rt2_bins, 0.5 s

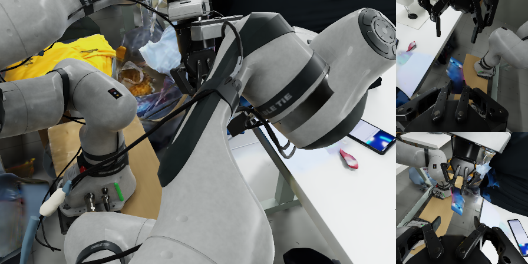R 255 -73 949, -13 60 -79, 95 31 8, 89. L 213 36 913, -1 -50 -86, -94 -29 18, 33. Camera -49 -618 1465, 26 70 -67, 94 -35 0

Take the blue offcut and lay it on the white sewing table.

0 126 129 129 129 129 131 1 131 116 130 125 124 118 255
